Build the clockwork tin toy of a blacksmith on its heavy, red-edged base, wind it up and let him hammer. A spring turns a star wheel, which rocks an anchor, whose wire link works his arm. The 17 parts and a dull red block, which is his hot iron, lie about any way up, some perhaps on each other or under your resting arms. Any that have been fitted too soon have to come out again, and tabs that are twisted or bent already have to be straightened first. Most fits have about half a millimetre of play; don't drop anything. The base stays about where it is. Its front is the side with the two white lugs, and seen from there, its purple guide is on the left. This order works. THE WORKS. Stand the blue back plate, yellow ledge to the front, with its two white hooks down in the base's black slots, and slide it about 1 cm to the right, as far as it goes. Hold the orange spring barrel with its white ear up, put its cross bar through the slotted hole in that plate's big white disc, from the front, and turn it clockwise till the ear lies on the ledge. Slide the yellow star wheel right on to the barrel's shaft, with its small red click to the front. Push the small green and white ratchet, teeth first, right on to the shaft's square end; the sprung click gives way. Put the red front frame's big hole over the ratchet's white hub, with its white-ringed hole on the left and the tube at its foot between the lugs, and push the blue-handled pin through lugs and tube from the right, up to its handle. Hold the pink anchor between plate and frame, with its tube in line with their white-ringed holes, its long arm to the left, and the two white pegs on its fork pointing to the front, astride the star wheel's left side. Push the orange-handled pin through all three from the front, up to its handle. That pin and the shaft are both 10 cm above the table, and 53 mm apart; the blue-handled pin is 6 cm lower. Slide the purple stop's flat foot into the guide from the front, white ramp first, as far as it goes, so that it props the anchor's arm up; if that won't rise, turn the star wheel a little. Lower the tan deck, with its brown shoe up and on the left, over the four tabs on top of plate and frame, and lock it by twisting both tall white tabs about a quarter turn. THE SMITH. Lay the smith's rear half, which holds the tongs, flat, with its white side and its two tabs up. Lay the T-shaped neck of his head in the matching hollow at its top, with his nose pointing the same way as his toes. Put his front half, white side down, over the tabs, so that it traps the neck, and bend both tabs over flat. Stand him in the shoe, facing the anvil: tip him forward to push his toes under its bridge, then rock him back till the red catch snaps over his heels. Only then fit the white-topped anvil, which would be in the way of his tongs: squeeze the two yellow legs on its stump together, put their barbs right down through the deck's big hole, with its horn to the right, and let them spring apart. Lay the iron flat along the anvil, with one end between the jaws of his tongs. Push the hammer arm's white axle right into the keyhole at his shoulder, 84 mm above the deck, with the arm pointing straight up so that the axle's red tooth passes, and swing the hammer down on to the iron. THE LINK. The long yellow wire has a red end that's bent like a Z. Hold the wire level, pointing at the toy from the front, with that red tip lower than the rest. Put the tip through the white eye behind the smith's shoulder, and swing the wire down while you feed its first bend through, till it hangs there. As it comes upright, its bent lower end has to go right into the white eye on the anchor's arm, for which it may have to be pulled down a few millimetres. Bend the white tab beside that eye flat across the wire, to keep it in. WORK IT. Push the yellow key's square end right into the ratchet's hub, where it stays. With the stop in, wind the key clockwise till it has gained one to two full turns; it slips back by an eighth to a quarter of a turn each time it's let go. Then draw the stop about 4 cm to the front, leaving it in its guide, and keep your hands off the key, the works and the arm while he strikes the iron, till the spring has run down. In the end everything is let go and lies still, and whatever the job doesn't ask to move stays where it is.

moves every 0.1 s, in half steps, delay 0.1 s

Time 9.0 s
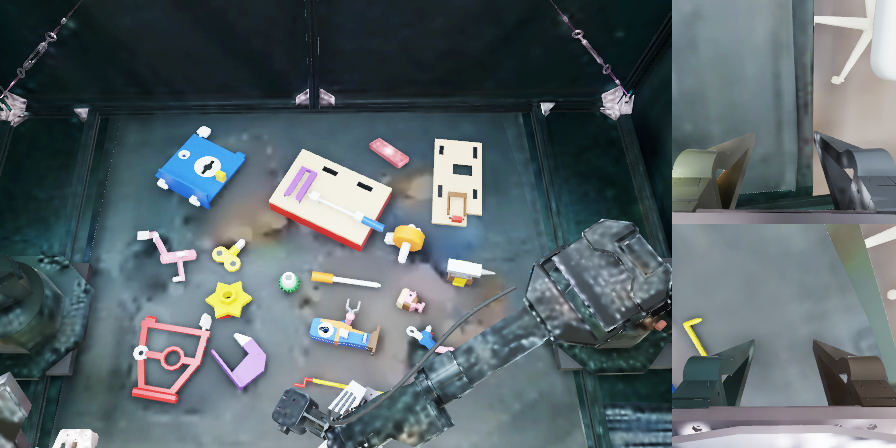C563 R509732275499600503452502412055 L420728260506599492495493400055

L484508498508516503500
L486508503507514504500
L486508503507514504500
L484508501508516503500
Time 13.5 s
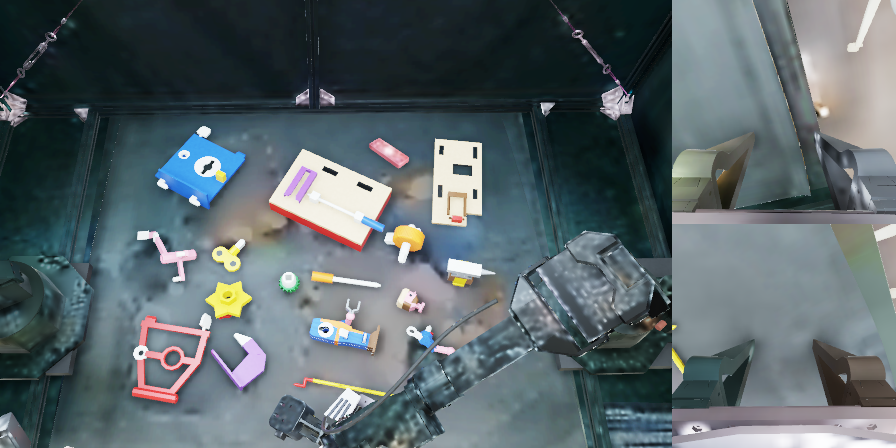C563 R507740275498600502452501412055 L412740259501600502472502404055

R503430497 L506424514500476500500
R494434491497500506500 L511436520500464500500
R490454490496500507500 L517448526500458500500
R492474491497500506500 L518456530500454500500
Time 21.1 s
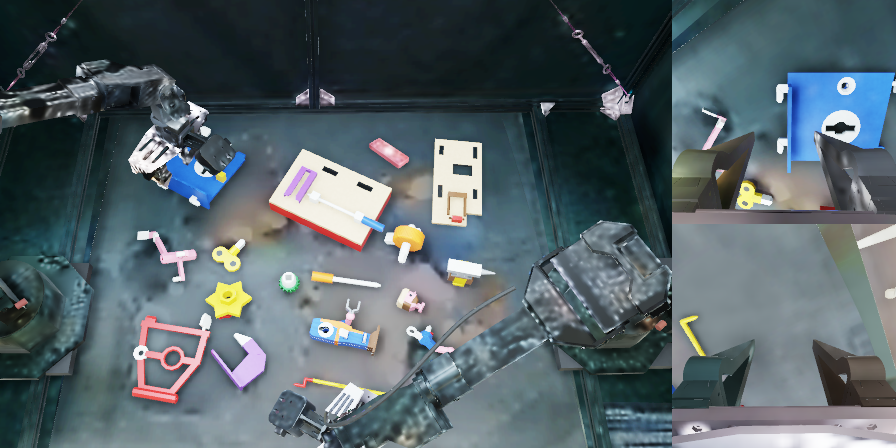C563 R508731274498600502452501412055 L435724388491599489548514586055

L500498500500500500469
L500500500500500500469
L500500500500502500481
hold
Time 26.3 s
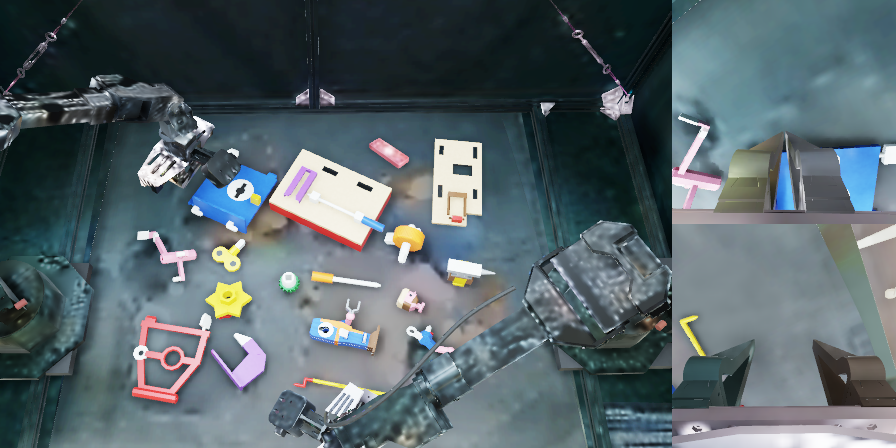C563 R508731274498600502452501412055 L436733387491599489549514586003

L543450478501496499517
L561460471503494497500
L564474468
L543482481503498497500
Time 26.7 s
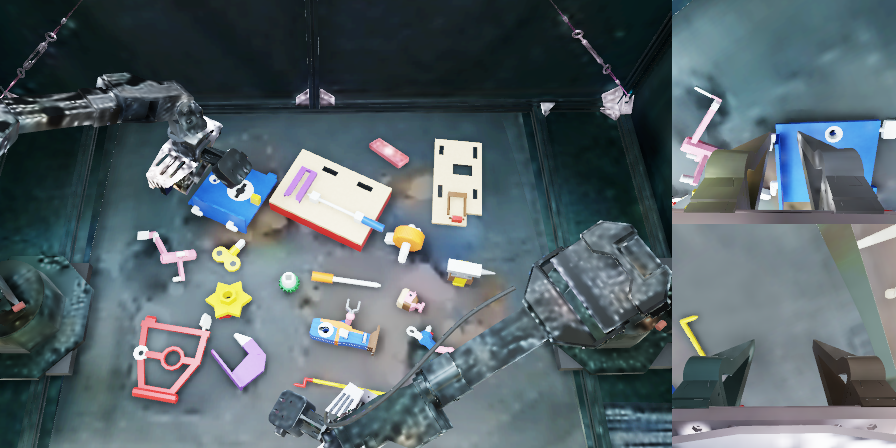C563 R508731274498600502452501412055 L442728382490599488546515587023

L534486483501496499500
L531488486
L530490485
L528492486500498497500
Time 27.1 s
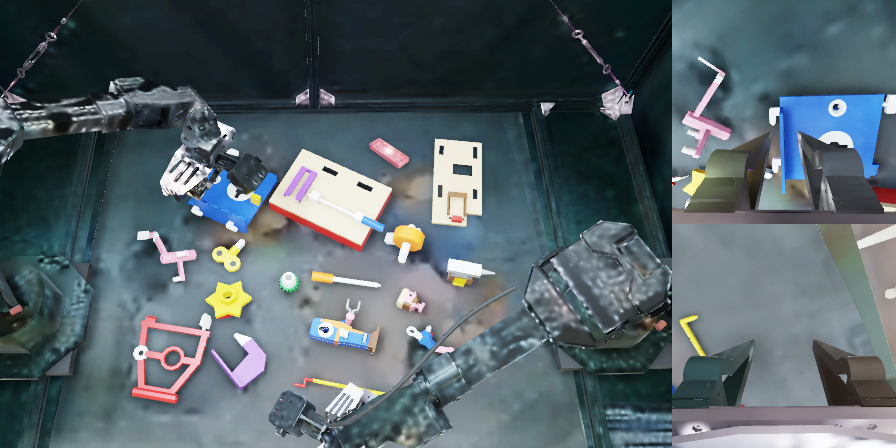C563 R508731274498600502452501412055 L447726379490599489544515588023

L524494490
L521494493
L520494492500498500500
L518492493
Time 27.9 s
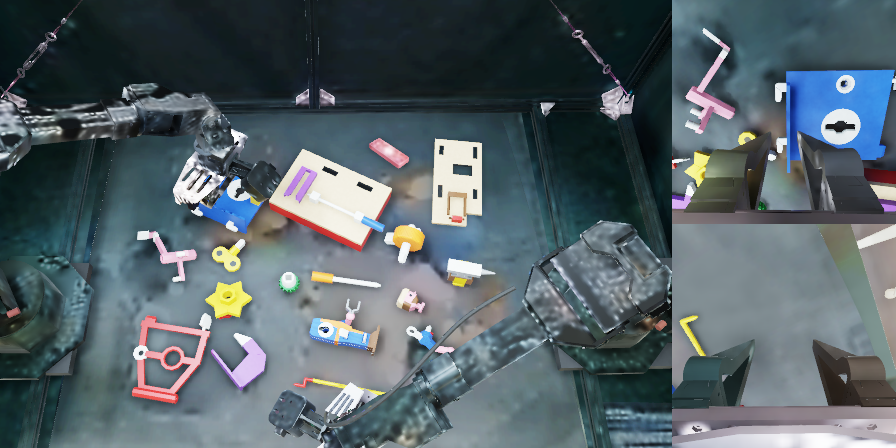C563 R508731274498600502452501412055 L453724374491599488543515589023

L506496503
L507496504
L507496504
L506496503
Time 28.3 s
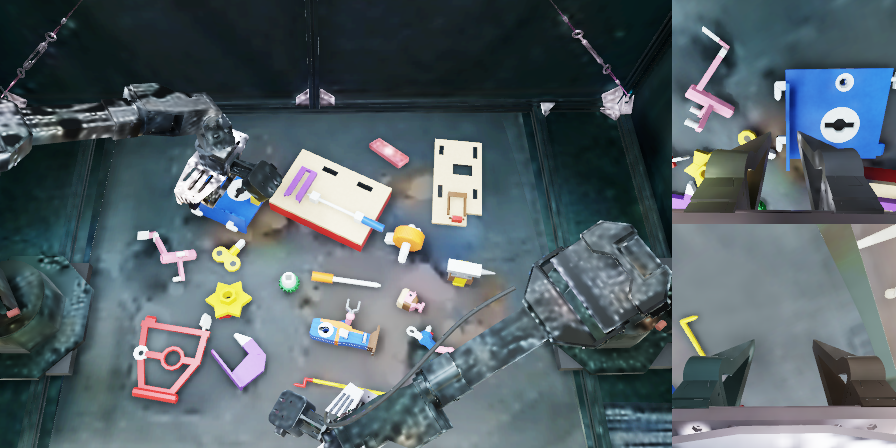C563 R508731274498600502452501412055 L453724375491599488543515589023

hold
hold
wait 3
L497516500500498500500
L497528500
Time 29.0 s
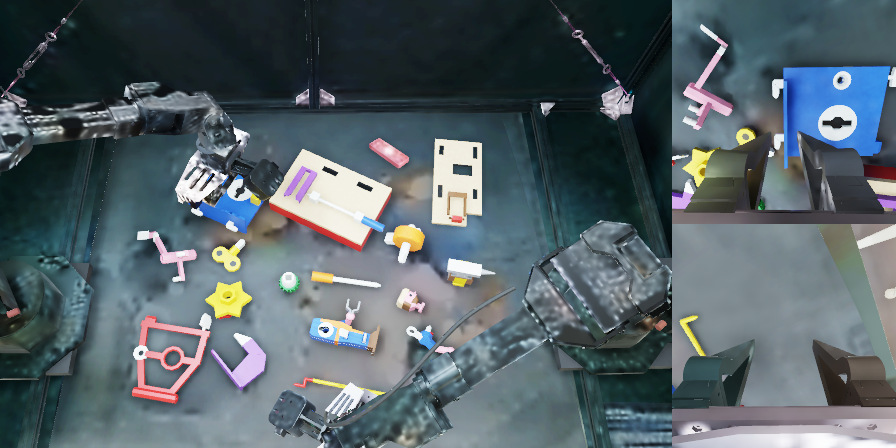C563 R508731274498600502452501412055 L454724375491599488543514589023

L494534497
L492534494499498501500
L489528494
L490524496
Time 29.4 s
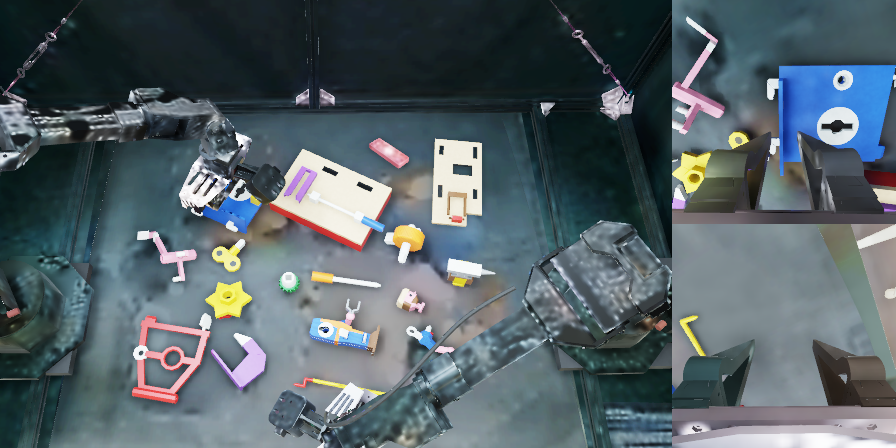C563 R508731274498600502452501412055 L454728375492599489543513590023

L490522496
L489524494
L489524494
L492522494
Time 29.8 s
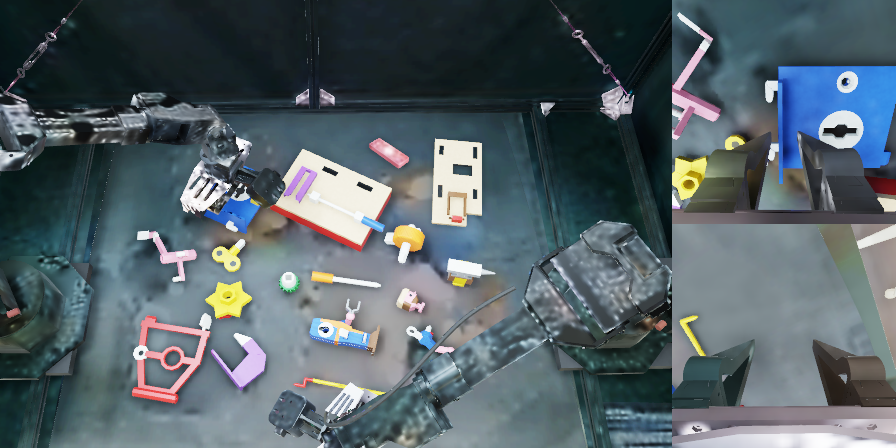C563 R508731274498600502452501412055 L454731375492599489542513590023

L492516494
L490510496
L490508496
L490506496
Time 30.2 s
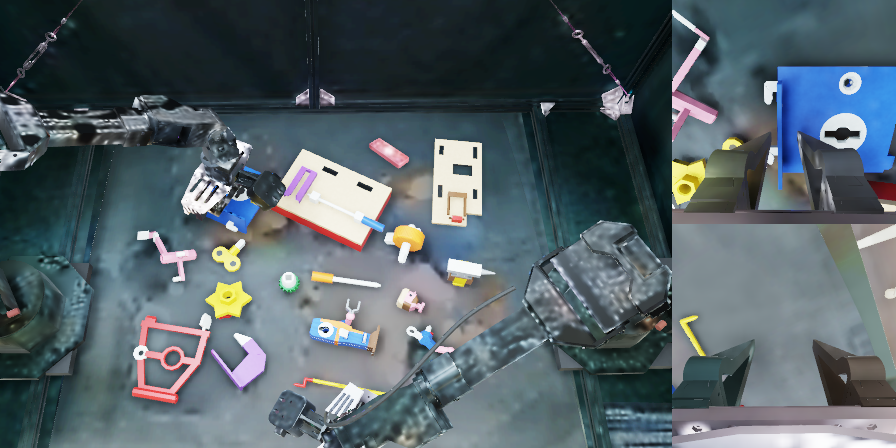C563 R508731274498600502452501412055 L454733375492599489542513590023

L490506496
L490508496
L494504497
L496502499
hold
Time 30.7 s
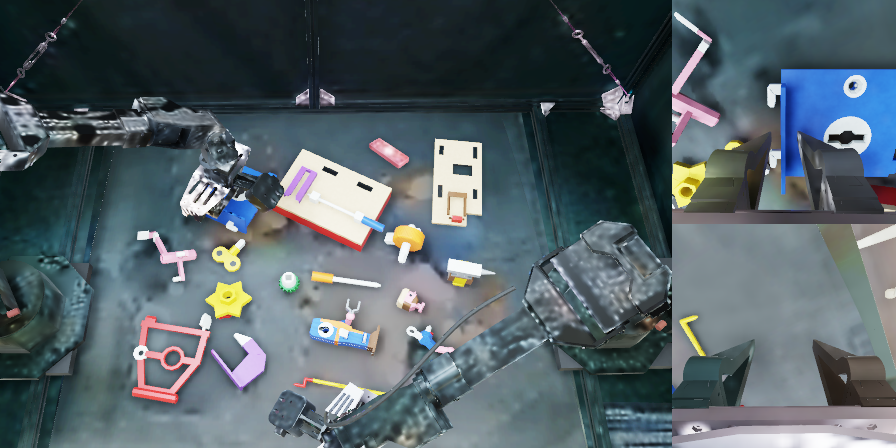C563 R508731274498600502452501412055 L453733374492599488542514590023

hold
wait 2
L500500500500498500477
L500500500500498500477
L499502501501498501489
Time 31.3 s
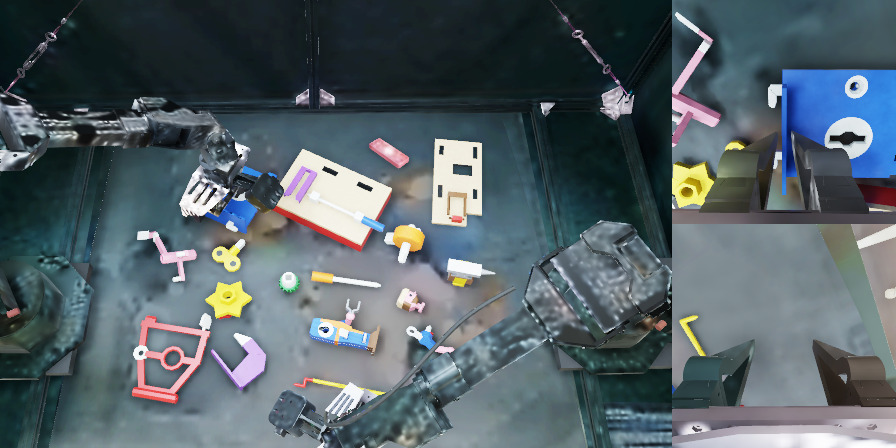C563 R508731274498600502452501412055 L453733374492599488542514590007

hold
hold
hold
hold
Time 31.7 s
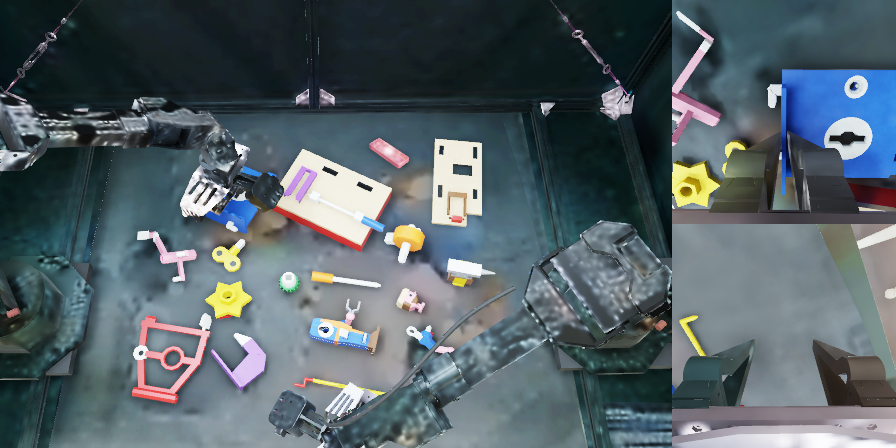C563 R508731274498600502452501412055 L453733374492599488541514590004

hold
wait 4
R496486527496502496464
R493472552489504491464
R488462573485506490478
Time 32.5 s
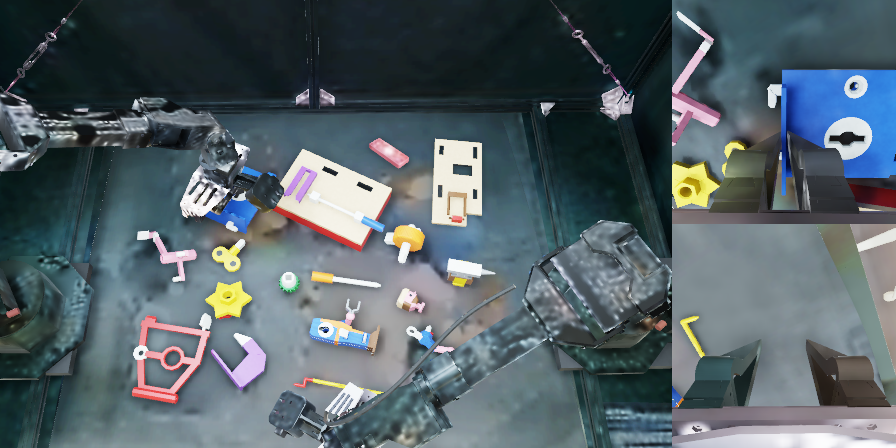C563 R508730275500600501453501412033 L453733374491599488541514590004

R485458588483508491500
R492460586483506491500
R499460579483504491500
R501458575480504494500
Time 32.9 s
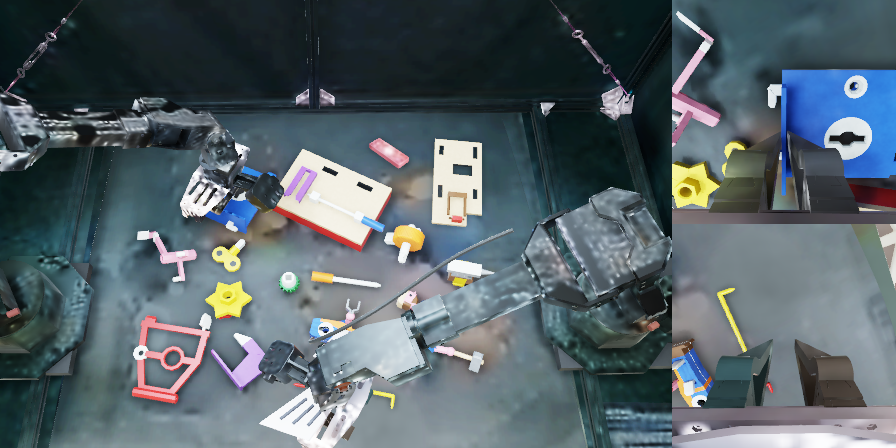C563 R506723289505599491451494413020 L453733374491599488541514590004

R504458575479504496500
R504458575477504497500
R506450586472502500500 L500472500
R506442598467502501500 L500444500
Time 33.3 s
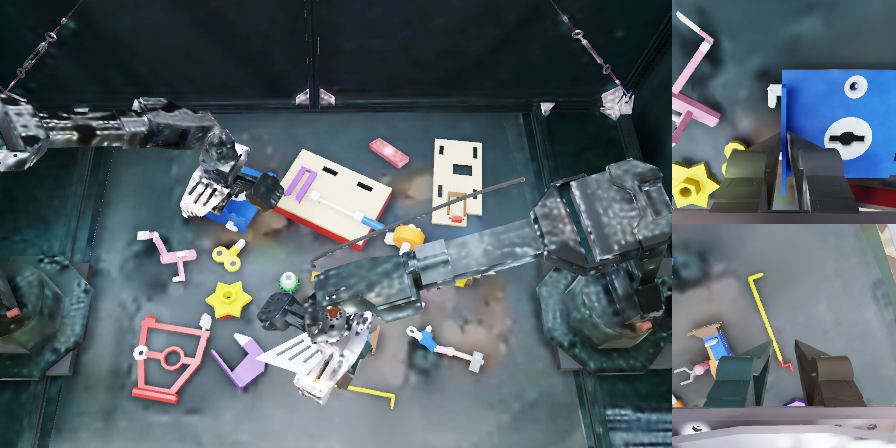C563 R506715301506597478450484415020 L453733374491599488541514590004

R505444596469502505500 L493438499503498503497
R505450585470502507500 L487444501506496506497
R507456572473502510500 L483456500507494510497
R507454567473500513500 L483464489511494514497
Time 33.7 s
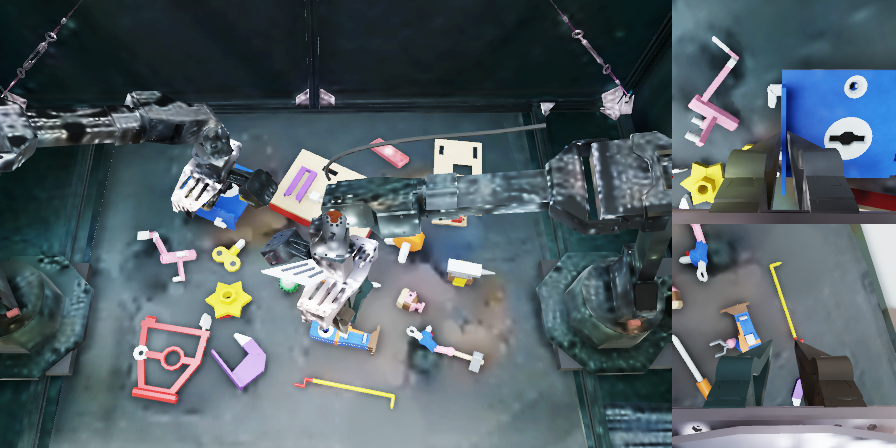C563 R506705317502592461452467419020 L448728373484598488537517591004

R508456568473500515500 L482470479515496516497
R508458565476502515500 L480476472515498516497
R511450574474502522500 L486456446521502516497
R515446581473500527500 L494436422530504516497
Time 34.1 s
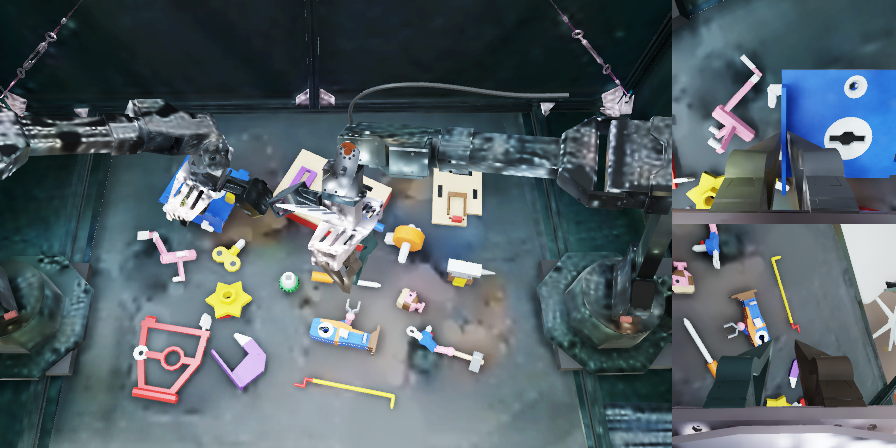C563 R507697329493585448456451425020 L444725370472596495531514594004

R508468554477502522500 L501430412528508509497
R503496523484502515500 L505438417524512504497
R499516493489500511500 L502444428520510503497
R497514489491500506500 L502460456511506500497
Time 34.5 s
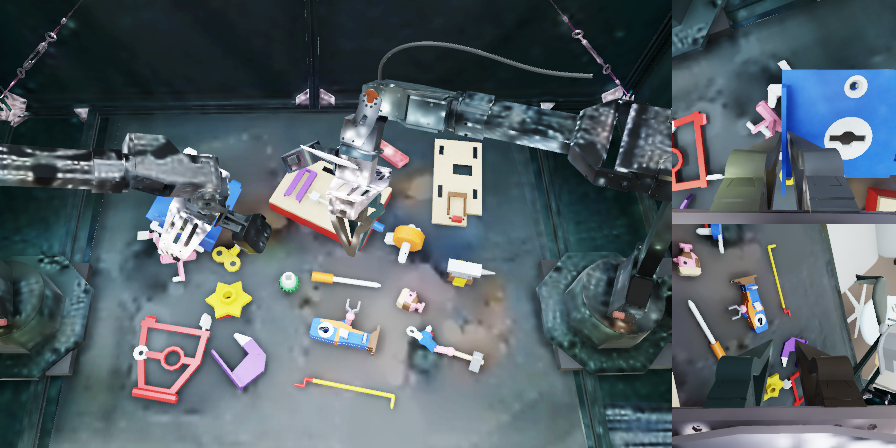C563 R508692338482578440463438431020 L443716356465593511534502594004

R499508493494500503500 L503470449506508500497
R500504494 L502474439504508499497
R500504494 L502472419503514500497
R500504494 L502482411499516501497
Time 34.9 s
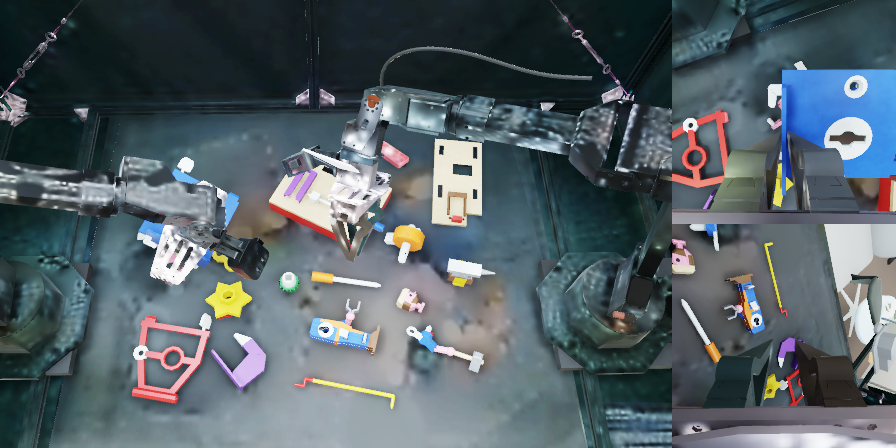C563 R508693337481577439464436432020 L442712346463591517538498593004

R500504494 L504492412496516504497
L506496412494516503497
L506498441496510501497
L534500458507504490497
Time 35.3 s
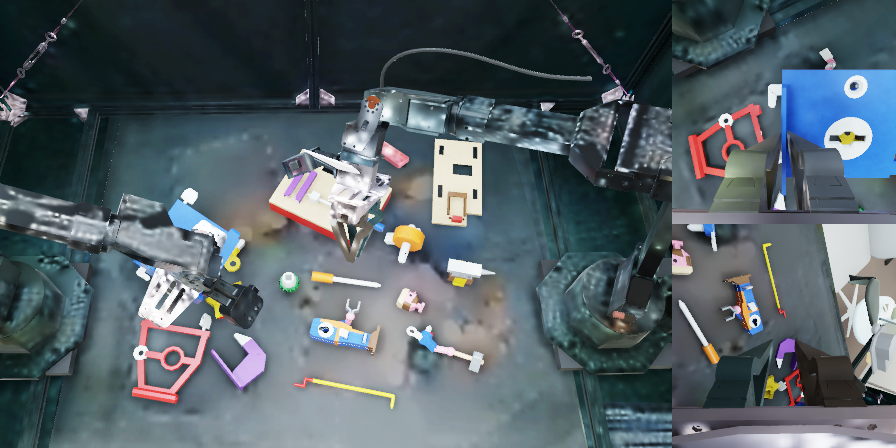C563 R508693336481576438465436432020 L442712332462590519546501589004

L560504467519500479497
L579502475524498470497
L586498488526498466497
L589496499526494463497
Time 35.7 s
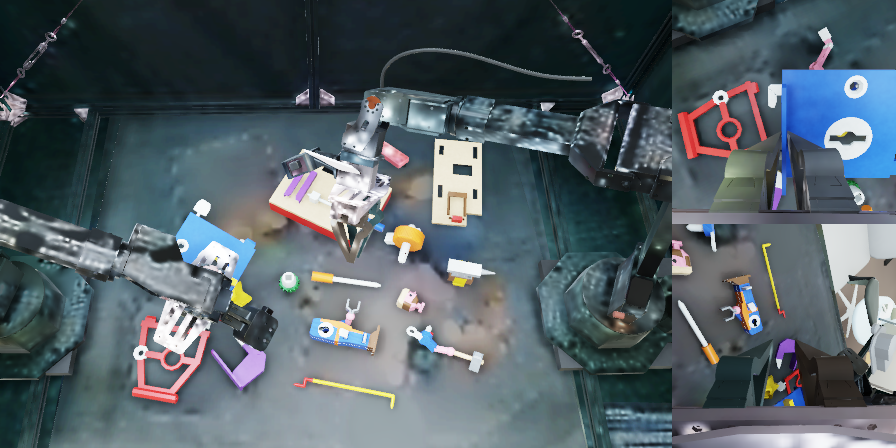C563 R508693336481576438465435432020 L450714327471591529544486589004

L591494501524494462497
L592492494522496462497
L593488492520498461497
L595484488517498458497
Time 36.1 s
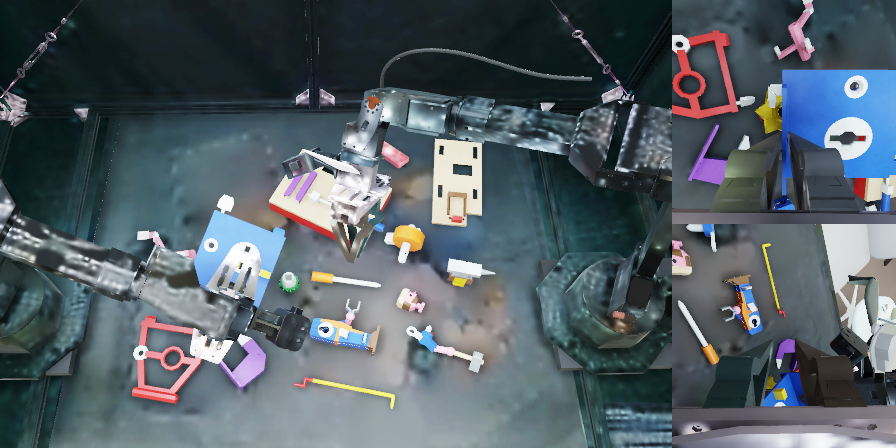C563 R508694336481576438465435432020 L464715328487590542534464587004

L596480484516498456497
L599478478514500455497
L598476474513502456497
L571476478509502469497
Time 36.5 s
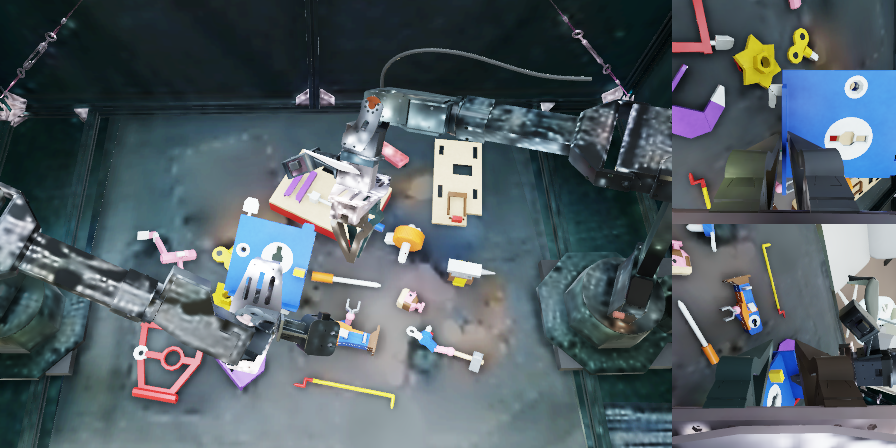C563 R508694336481576438465435432020 L478715327506586551522449583004

L568466478510506473497
L575458477514508475497
L578454474514508475497
L570476460516510479497
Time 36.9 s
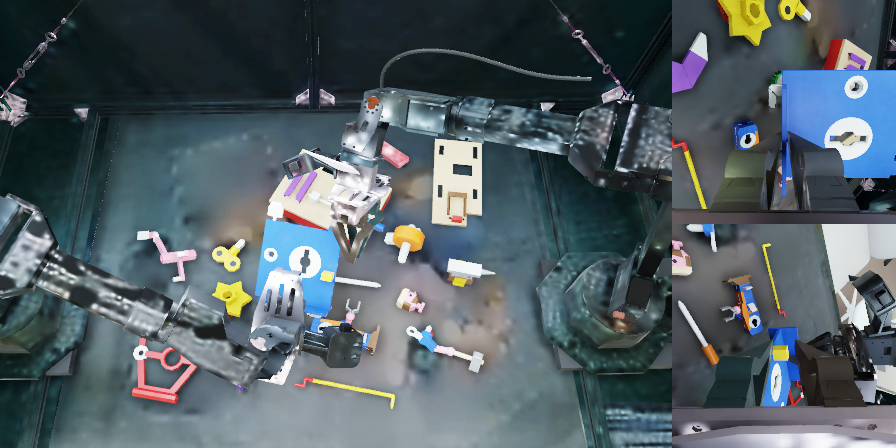C563 R508694336481576438465435432020 L489712324519580557516440578004

L561494451517512483497
L560498447517516486497
L544488457511514489496
L531490463509512492495
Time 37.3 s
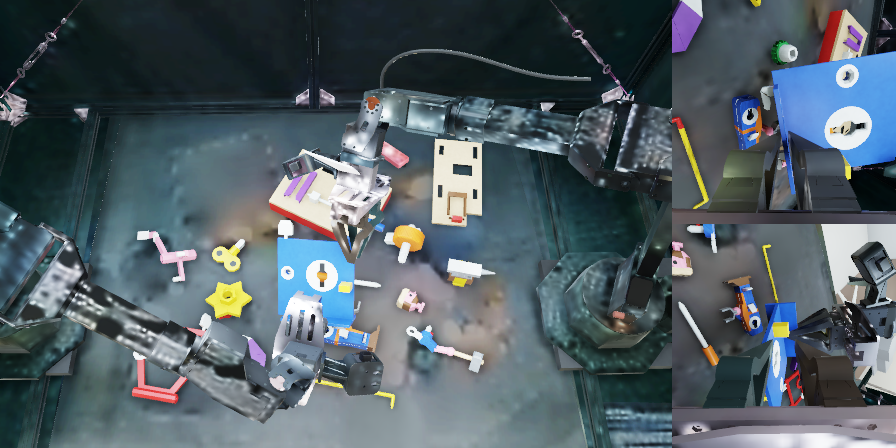C563 R508694336481576437465435432020 L497715319526573564515432572004

L524494468506508492500
L520498472503504492500
L519496473503504492500
L519490476500504492497
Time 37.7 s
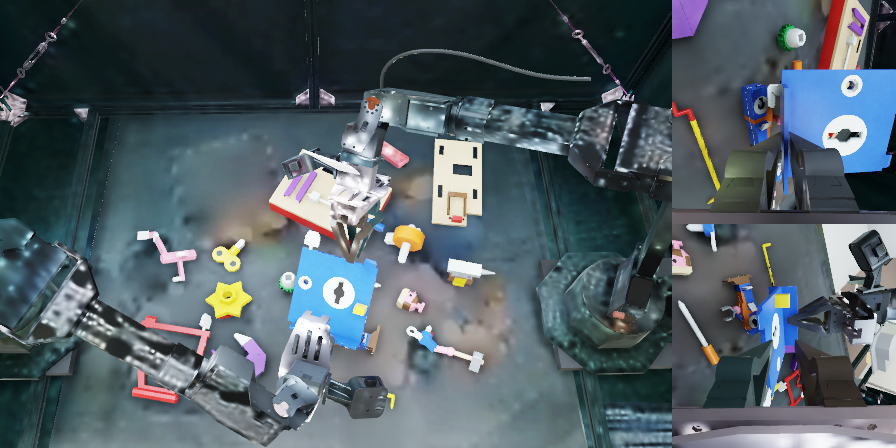C563 R508694336481576438465435432020 L499718315529570565518429568004

L516490479501504493497
L517486480500504492497
L517486480500502492497
L517488480500502492497
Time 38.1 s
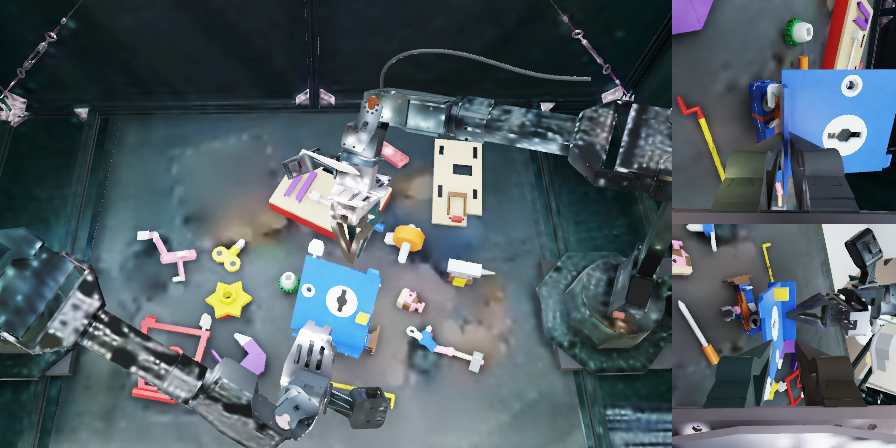C563 R508694336481576438465435432020 L500721312530569566519428567004

L516484482500502492497
L514478486500502492497
L511474489500502492497
L510476490499502493497
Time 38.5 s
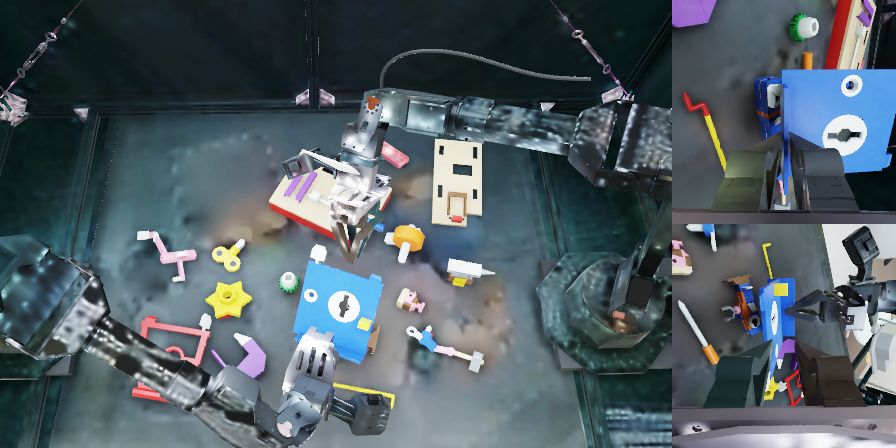C563 R508694336481576438465435432020 L501722311531568566519427566004

L511476489499502493497
L511476492499500493497
L509478492499500493497
L506482494
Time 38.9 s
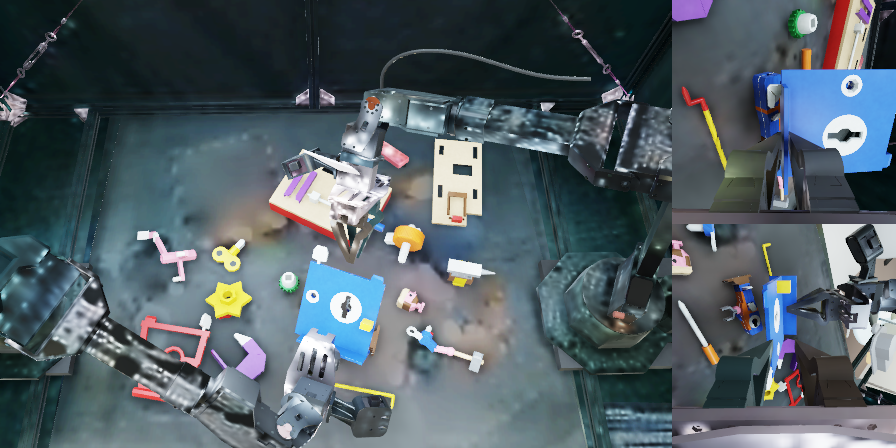C563 R508694336481576438465435432020 L502721310532568566518427566004

L503486497
L503490500
L501490499
L501490499
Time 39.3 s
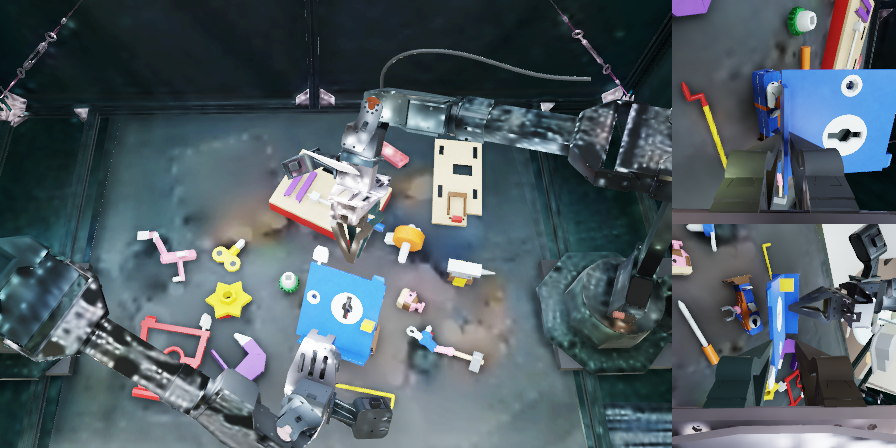C563 R508694336481576438465435432020 L502720310533567566517427566004

L501494499
hold
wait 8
R501520501489500506500
R501536504480500508500
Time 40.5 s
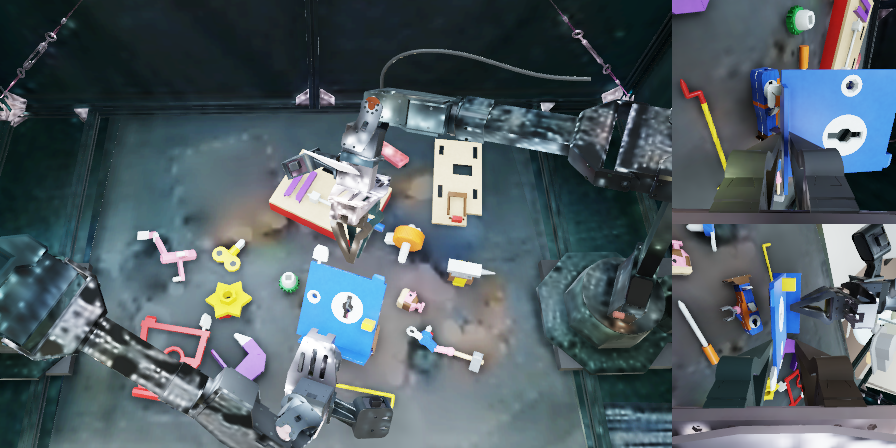C563 R508694336481575437466435433020 L502720310533567566517427566004

R501536507482502507500
R499530501490504501500
R496524490
R497524483
